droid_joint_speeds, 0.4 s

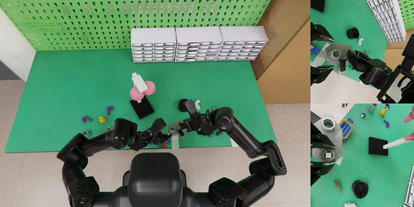R joints -42 -58 40 -118 -116 69 -42, 412 -160 226, 34 37 -86, 55 -83 -13, 28. L joints -42 36 -53 -132 91 60 41, 355 -69 265, 43 -66 -61, -83 -55 1, 53. Camera 28 -7 1248, 45 0 -89, 0 -100 0

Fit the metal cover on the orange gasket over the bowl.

[0.00, -0.01, 0.00, 0.00, 0.00, 0.00, 0.01, 0.86, 0.00, 0.00, 0.00, 0.00, 0.00, 0.00, 0.00, 0.52]
